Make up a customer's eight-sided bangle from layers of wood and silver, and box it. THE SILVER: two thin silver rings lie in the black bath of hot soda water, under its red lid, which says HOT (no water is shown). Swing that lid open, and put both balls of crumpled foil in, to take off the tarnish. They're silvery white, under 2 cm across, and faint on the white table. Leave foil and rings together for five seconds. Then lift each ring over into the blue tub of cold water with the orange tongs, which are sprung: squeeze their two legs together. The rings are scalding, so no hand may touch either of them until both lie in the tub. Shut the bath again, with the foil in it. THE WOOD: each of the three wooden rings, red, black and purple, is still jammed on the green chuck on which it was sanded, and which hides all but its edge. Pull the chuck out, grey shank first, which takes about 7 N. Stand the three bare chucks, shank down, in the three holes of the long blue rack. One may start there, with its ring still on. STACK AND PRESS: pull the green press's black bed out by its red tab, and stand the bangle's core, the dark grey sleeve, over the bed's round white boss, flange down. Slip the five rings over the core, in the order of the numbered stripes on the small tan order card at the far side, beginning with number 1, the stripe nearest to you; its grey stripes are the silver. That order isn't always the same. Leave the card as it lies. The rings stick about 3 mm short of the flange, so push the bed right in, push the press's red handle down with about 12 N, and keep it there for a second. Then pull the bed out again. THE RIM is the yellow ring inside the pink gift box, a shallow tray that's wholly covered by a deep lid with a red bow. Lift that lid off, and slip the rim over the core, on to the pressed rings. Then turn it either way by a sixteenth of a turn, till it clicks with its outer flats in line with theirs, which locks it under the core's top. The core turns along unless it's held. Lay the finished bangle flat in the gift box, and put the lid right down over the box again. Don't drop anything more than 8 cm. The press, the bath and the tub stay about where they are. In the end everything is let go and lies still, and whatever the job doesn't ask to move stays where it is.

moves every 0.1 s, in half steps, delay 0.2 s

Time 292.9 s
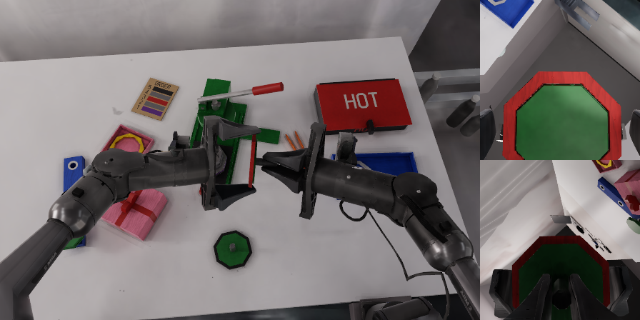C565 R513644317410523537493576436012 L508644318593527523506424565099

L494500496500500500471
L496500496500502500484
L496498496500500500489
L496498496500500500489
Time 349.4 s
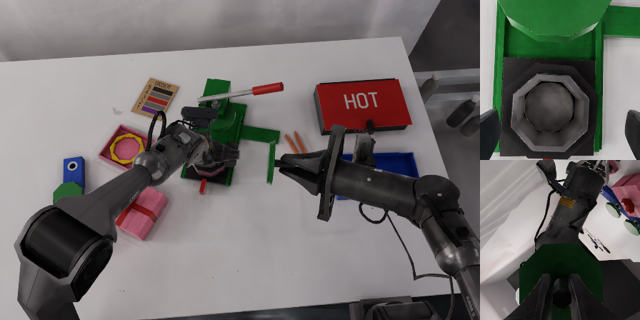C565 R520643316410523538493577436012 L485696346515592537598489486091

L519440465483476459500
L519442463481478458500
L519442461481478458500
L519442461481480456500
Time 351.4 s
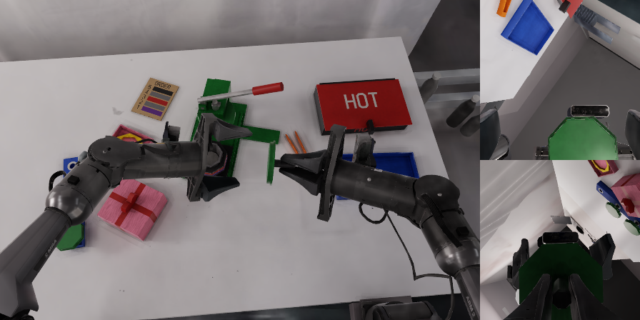C565 R520643316410523538493577436012 L504650321589539523519422560091

L544482481499500490500
L535490489
L529494494500498496500
L524494496
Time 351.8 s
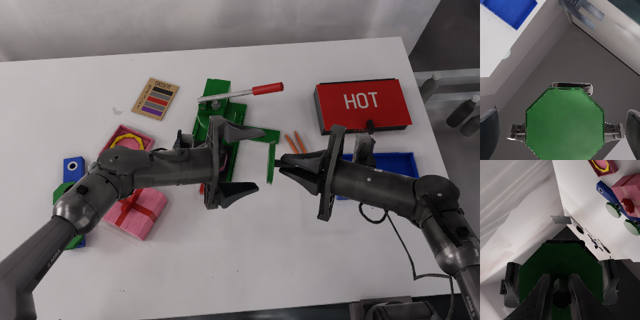C565 R520643316410523538493577436012 L511645317593529522509423564091

L522496498
L520496500
L520496500500500498500
L520496498
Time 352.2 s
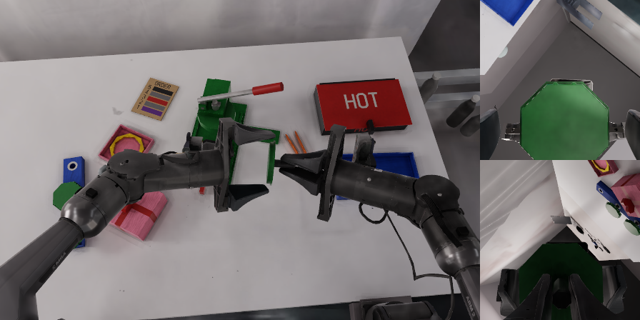C565 R520643316410523538493577436012 L514644316593528522508423564091

L514498499
L508498499
L504498500
hold
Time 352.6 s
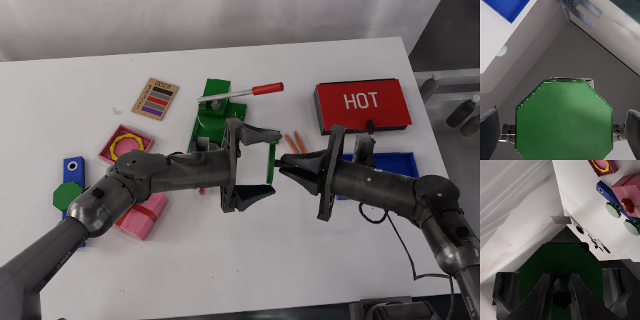C565 R520643316410523538493577436012 L517644316593528522508423564091

hold
hold
hold
hold
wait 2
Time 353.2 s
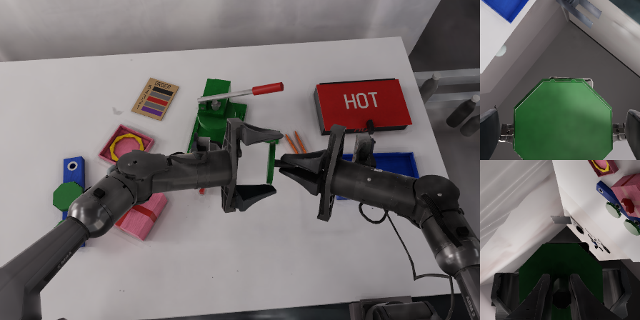C565 R520643316410523538493577436012 L517644316593528522507423564091

L500502500500500500464
L500502500500500500464
L500502500500500500478
L500500500498500500488
L500500500498500500488
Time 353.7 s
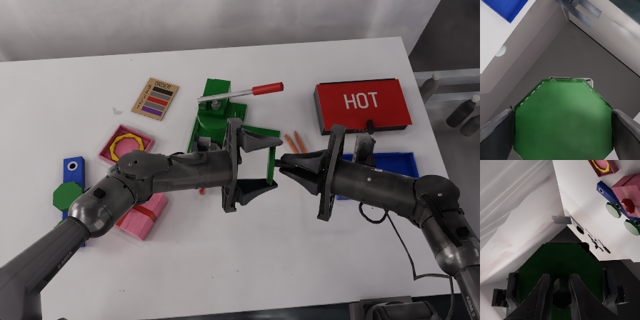C565 R520643316410523538493577436012 L517644316593527522507423564069

L500500500498500500488
hold
hold
R500500500500500500525
R500500500500500500525
R500500500500500500518
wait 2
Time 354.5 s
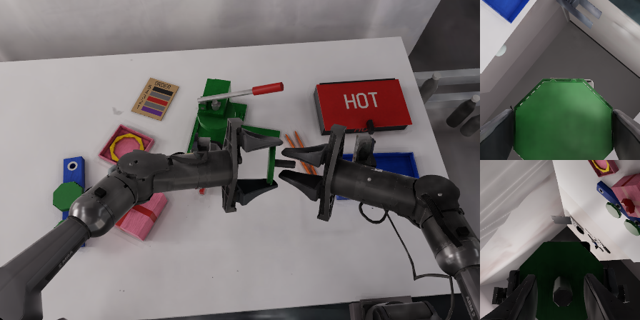C565 R520643316410523538493577436034 L517644316593528522507424564069

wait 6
R524510498501500488500
R548520498500500478500
R534526499496492474500 L470504504506498502490
R508526499492486475500 L441508510508496507490
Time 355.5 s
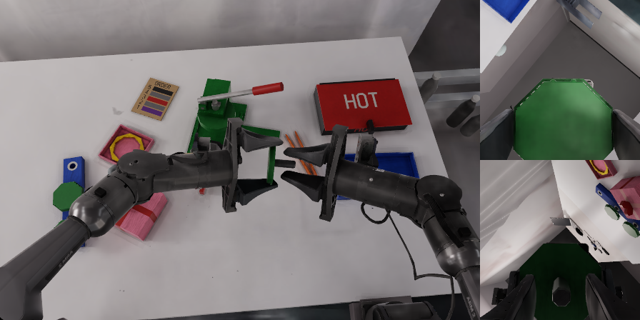C565 R522644316411526538495577436035 L517644316593528522507424564069

R492526503488484477500 L419512510511496511490
R490520505489488485500 L438510503509498509490
R483526507487486481500 L438518501515498515490
R477532508486482477500 L431524505518494521490
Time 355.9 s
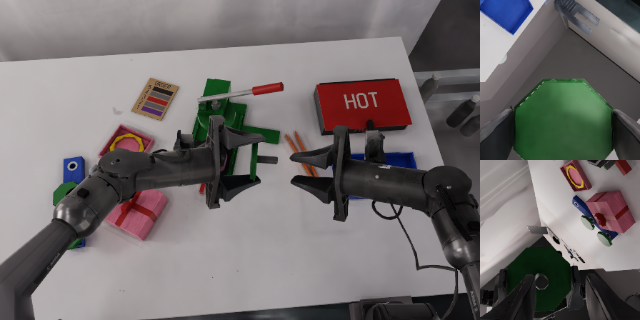C565 R524648315413538532509575435035 L509645319592530526508422562069

R477528508488482477500 L435524505518494521490
R475534508488482475500 L431528507522494526490
R473538508488480471500 L427534509524492530490
R477532508492484475500 L441528506518494525490
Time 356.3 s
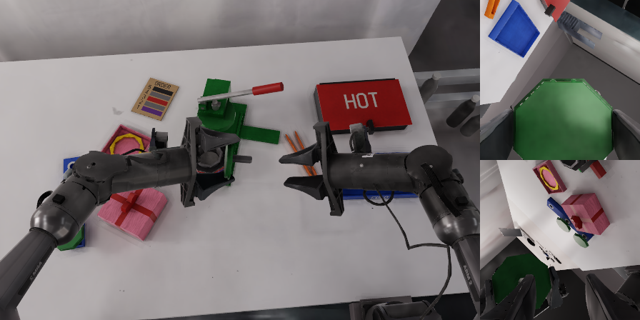C565 R521652316416550520524569432035 L498648320587537532514418556069

R477536510494484473500 L437530509518494529490
R473538510494484469500 L427532515520492532490
R477532512496486474500 L437528513518492527490
R475536514498488472500 L433532513518492529490
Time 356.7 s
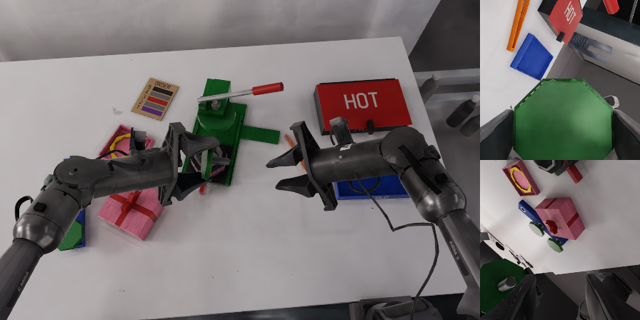C565 R517657316422562509542561433035 L488652322581545538525416548069

R473540516500486468500 L427534515518492533490
R475534514500488472500 L435528513516492529490
R475536514502490472500 L431530515516492531490
R471540516504488468500 L425532516515494535490
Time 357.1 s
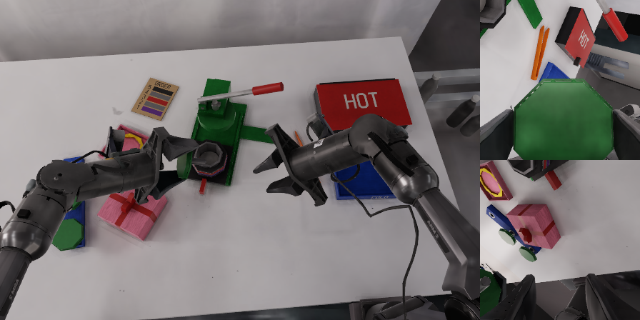C565 R512663316433574500558552437035 L477656324571554545537417541069

R473536516506490472500 L431530513514494531490
R473538518508490471500 L427532513512494533490
R468538520510490471500 L423534514511496537490
R472534520512492473500 L431528515510496533490
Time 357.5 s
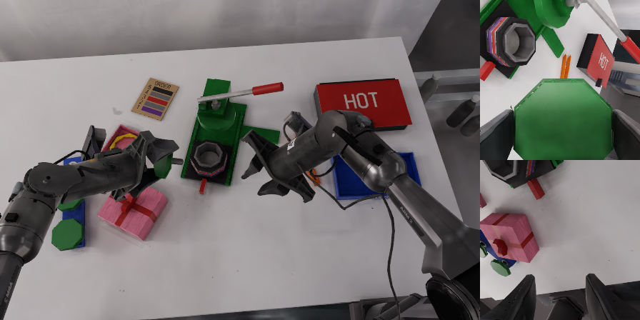C565 R508669317446584496571543443035 L467660326561562550550421537069

R470536520514492473500 L427530515509498535490
R466540522516492471500 L420532518507498537490
R468536524516494475500 L427532517505498535490
R468538524520494475500 L422534518503500536490
